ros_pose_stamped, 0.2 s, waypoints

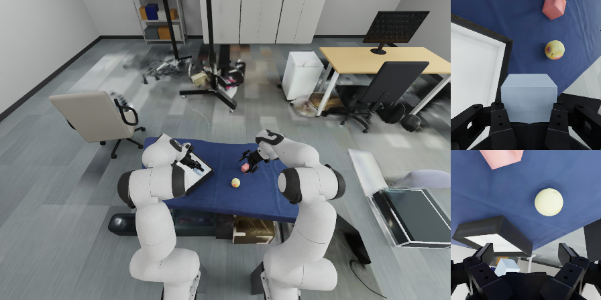R 581 -74 167, -15 72 -68, -93 -33 -14, 85. L 551 208 161, -13 -62 -78, -41 -68 61, 43. Camera -94 12 1149, 64 2 -77, 3 -100 -1
right_pose: {position: {x: 0.5815, y: -0.0744, z: 0.1667}, orientation: {x: -0.764, y: 0.506, z: 0.284, w: 0.282}}
right_gripper: {position: 0.0848}
left_pose: {position: {x: 0.5509, y: 0.2081, z: 0.1610}, orientation: {x: 0.916, y: -0.221, z: 0.009, w: 0.335}}
left_gripper: {position: 0.0432}

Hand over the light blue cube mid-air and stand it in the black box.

right_pose: {position: {x: 0.6067, y: -0.0864, z: 0.1532}, orientation: {x: -0.812, y: 0.492, z: 0.224, w: 0.222}}
left_pose: {position: {x: 0.5595, y: 0.2542, z: 0.1394}, orientation: {x: 0.933, y: -0.275, z: 0.000, w: 0.234}}
left_gripper: {position: 0.0034}
